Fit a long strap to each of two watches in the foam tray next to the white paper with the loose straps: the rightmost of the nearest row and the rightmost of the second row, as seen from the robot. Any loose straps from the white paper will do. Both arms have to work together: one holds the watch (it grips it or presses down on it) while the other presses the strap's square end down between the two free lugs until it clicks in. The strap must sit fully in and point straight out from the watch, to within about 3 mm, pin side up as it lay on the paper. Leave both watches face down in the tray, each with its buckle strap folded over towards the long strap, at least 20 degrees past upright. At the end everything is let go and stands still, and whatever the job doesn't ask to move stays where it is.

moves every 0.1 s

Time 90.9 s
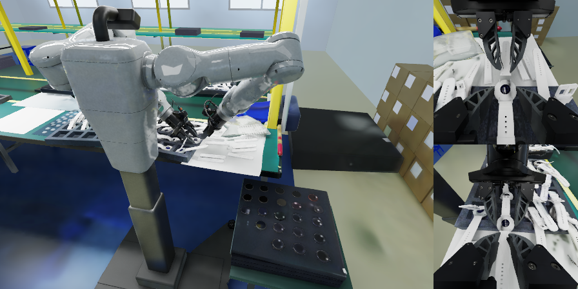C534 R482640474440578516527501596019e544536411 L474645477571567479471501404042e400527497

R501504500
R501503500
R502504500
R502503501
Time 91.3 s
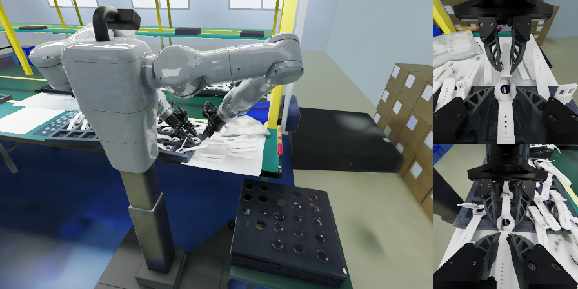C534 R482641474440578516527501596019e544536411 L474645476571567479471501404042e400527497

R502504501
R502505500
R502505500
R502505499
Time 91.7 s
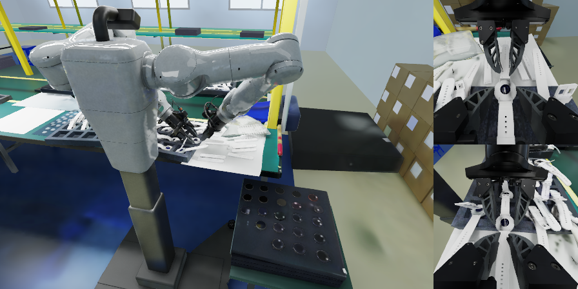C534 R481642475440578517527500596019e544536412 L474645476571567479471501404042e400527497

R502506499
R502504500
R502505499
R501506500
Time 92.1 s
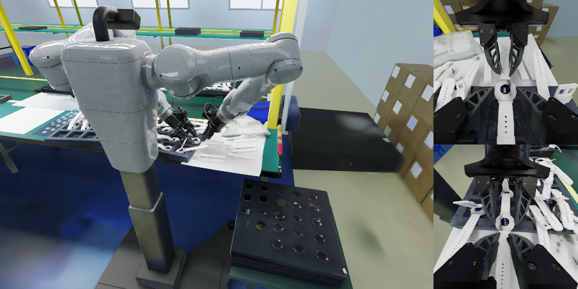C534 R481643475440578516527500596019e544536414 L474645476571567479471501404042e400527497

R501506500
R501503500
R501502500
R501502500
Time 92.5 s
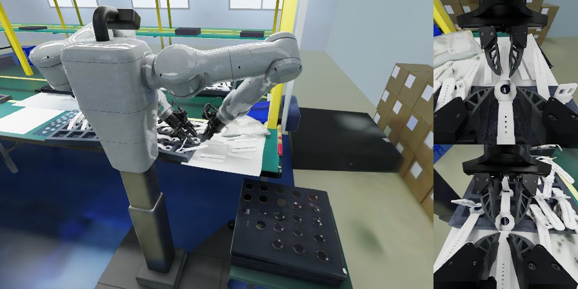C534 R481644475440578516526501596019e544536415 L474645476571567479471500404042e400527497

R501502500
R501502500
R502502500
R502502500
R501502500
R501502500
R502502500
R502502500
R501502500
R501502500
R502502500 L500500500500500500514
R502502500 L500500500500500500510
R501502499 L500500500500500500508
R502502499
